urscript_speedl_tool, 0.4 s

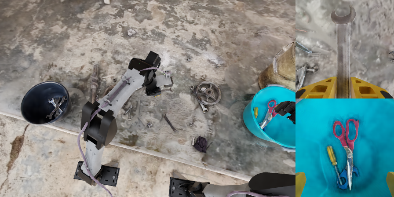R 605 562 132, 38 82 43, 75 0 -67, 93. L 48 660 289, 40 92 0, 18 -8 -98, 14. Camera 753, 0 94 35, 100 0 0

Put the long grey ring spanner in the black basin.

speedl(in_tool([-0.004, 0.000, -0.008, 0.00, -0.01, 0.00]), a=5) # right
rq_move(0) # right
speedl(in_tool([-0.048, -0.005, -0.113, 0.07, -0.01, -0.13]), a=5) # left
rq_move(255) # left
